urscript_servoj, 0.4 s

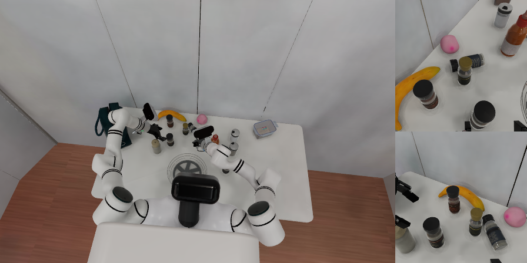R joints 48 109 -122 -92 -157 -67 216, 452 7 170, 58 34 -74, 50 -87 -1, 0. L joints -46 -95 72 49 123 85 -118, 474 205 158, 26 -46 -85, -87 -50 0, 64. Camera -153 -22 1312, 50 3 -87, 9 -100 2
servoj([0.8370, 1.8978, -2.1213, -1.6094, -2.7434, -1.1659, 3.7757]) # right
rq_move(255) # right
servoj([-0.8106, -1.6643, 1.2619, 0.8627, 2.1448, 1.4830, -2.0566]) # left
rq_move(0) # left

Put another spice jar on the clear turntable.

servoj([0.8462, 1.8277, -2.0623, -1.6436, -2.6566, -1.2186, 3.7416]) # right
rq_move(58) # right
servoj([-0.8492, -1.7135, 1.2777, 0.7406, 2.1644, 1.3817, -2.0027]) # left
